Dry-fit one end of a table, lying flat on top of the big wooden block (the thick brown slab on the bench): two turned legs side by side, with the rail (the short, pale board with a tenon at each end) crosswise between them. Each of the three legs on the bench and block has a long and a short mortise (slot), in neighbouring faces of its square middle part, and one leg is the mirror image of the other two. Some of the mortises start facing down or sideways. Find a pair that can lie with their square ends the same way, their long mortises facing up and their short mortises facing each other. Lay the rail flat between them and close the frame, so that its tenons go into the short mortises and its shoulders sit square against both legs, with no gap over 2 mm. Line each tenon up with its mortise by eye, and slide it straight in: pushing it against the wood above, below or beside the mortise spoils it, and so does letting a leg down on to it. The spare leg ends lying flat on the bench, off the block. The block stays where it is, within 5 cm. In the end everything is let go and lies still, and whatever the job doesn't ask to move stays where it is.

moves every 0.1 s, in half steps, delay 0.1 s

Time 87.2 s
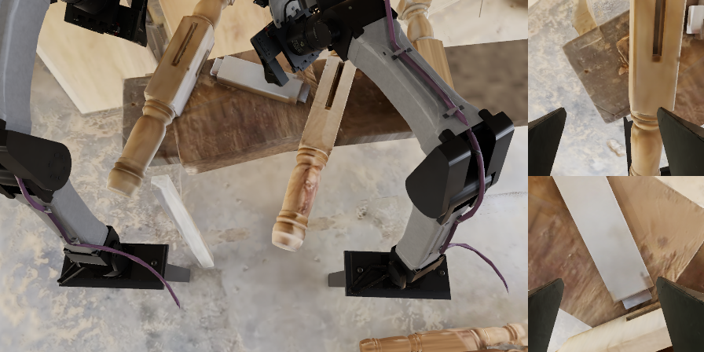C572 R511654360452578540570506571087 L437638365518588544594498466087

R551500490485562491500 L536516530
R551500492487562491500 L536516528499498502500
R551498492490562492500 L534514531
R550496492490562492500 L536516528
R550494492490562492500 L535518526499496504500
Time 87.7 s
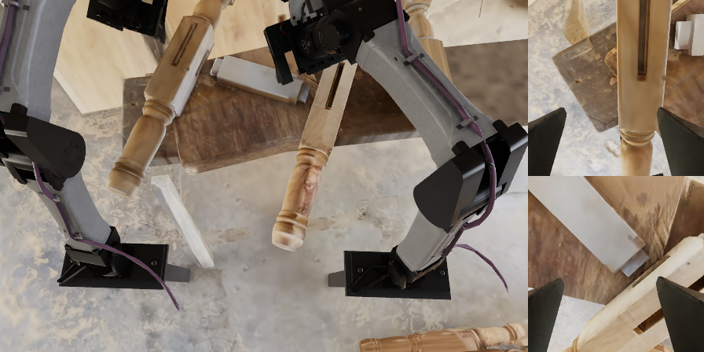C572 R519653356470584545590508543087 L445642369518589543594498465087

R550492494492562492500 L538518528
R548484501496562493500 L534518529499496504500
R545474506499562494500 L531518525
R543472506501562496500 L528518522
R542476510501560496500 L525516519499498502500
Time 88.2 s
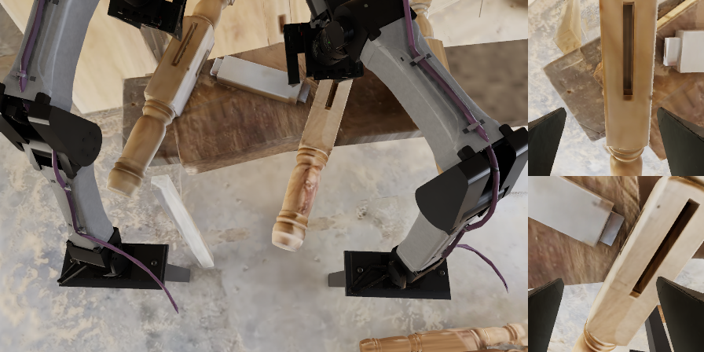C572 R528652350491590543599505511087 L452645374517589542594499465087

R534484512503548495500 L518510514
R531488517503542495500 L514508513
R530494515501538494500 L513508511
R530496515501536494500 L513508511
R527500518501534494500 L513510509
